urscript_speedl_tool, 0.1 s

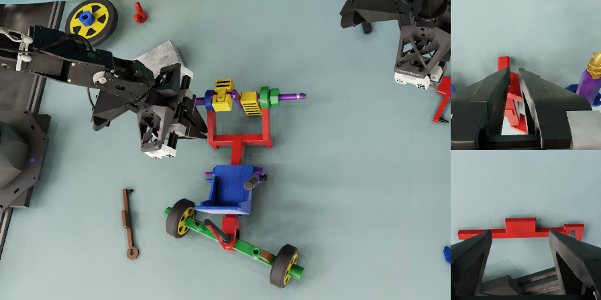R 149 660 372, 17 98 -9, 53 -2 85, 46. L -230 665 315, 39 92 -11, 17 5 98, 6. Camera 707, -25 89 37, 96 27 0

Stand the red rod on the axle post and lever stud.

speedl(in_tool([-0.004, -0.004, 0.023, 0.00, 0.00, 0.00]), a=5) # right
rq_move(80) # right
speedl(in_tool([0.000, 0.000, 0.000, 0.00, 0.00, 0.00]), a=5) # left
rq_move(234) # left
